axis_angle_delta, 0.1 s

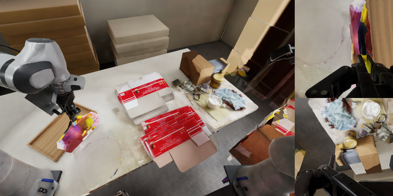R 347 -532 399, 47 1 -88, -2 100 0, 87. L 233 326 185, -16 6 -98, 53 85 -3, 9. Camera -119 -8 720, 66 -1 -75, -1 -100 0

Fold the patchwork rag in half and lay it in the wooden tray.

left position: 1.6 3.8 0.7; rotation: 0.49 -0.26 -0.83 0.8; gripper: 0.1
